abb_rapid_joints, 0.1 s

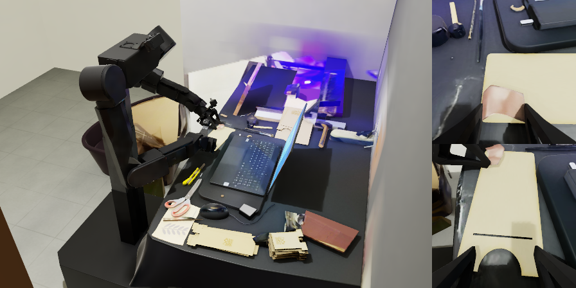R joints -12 2 57 -88 -12 29 42, 229 193 13, 6 77 -64, 100 -6 1, 65. L joints -42 -26 16 107 25 -14 -15, 206 368 13, 80 -8 -59, -12 -99 -3, 45. Camera 803 -1221 1063, -29 77 -56, 93 35 0
T_ROB_R: MoveAbsJ [-11.9,2.3,57.3,-87.5,-11.8,28.7,41.9], vmax, fine, tool0;
T_ROB_R: g_MoveTo 64.7;
T_ROB_L: MoveAbsJ [-42.4,-25.5,16.5,106.8,25.0,-13.7,-15.3], vmax, fine, tool0;
T_ROB_L: g_MoveTo 45.3;

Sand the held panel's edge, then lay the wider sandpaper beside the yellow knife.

T_ROB_R: MoveAbsJ [-11.6,2.6,57.6,-86.5,-11.5,28.7,42.4], vmax, fine, tool0;
T_ROB_R: g_MoveTo 65.5;
T_ROB_L: MoveAbsJ [-43.2,-19.9,12.2,110.3,19.7,-11.8,-15.3], vmax, fine, tool0;
T_ROB_L: g_MoveTo 41.4;
